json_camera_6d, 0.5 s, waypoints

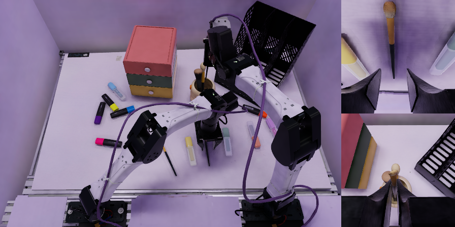R 141 -214 935, -8 -52 85, 100 -3 7, 6. L 142 125 992, 3 54 84, 100 -8 2, 40. Camera 942, -3 -53 -85
{"right": {"position": [0.141, -0.214, 0.935], "rotation": [0.008, -0.854, -0.520, 0.997, -0.034, 0.070], "gripper": 0.006}, "left": {"position": [0.142, 0.125, 0.992], "rotation": [-0.078, -0.840, 0.536, 0.997, -0.080, 0.018], "gripper": 0.040}}

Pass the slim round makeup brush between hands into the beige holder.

{"right": {"position": [0.144, -0.213, 0.939], "rotation": [0.006, -0.857, -0.516, 0.998, -0.028, 0.059], "gripper": 0.000}, "left": {"position": [0.129, 0.147, 1.022], "rotation": [-0.052, -0.852, 0.521, 0.998, -0.019, 0.067], "gripper": 0.041}}
